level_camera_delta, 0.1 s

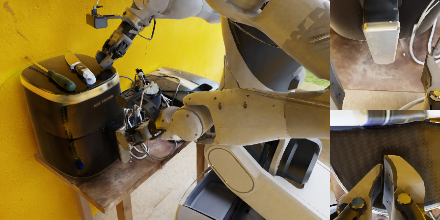R -189 301 757, -60 71 -38, -54 0 84, 0. L -100 451 614, -70 53 48, 57 0 82, 79. Camera 619, 0 52 85, 100 0 0

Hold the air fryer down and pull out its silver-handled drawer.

R501503501500500499500 L500502500500500500501
